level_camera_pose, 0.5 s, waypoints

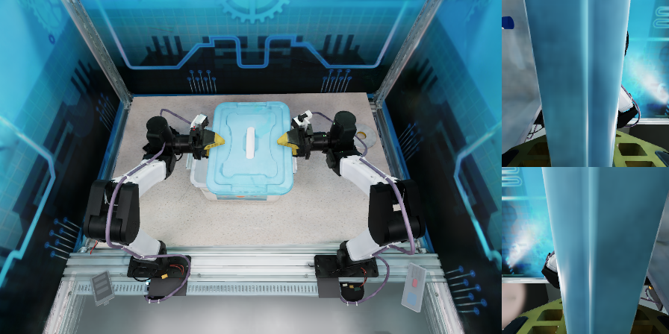R 87 679 468, -100 0 -7, 0 100 1, 15. L -92 689 474, 100 1 0, 1 -100 1, 17. Camera 959, 0 87 50, 100 0 0
R522670367400500493500600501015 L477672369600501500501400501017

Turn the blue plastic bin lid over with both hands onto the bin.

R522673369400500499500600500007 L477674369600501500501400500011
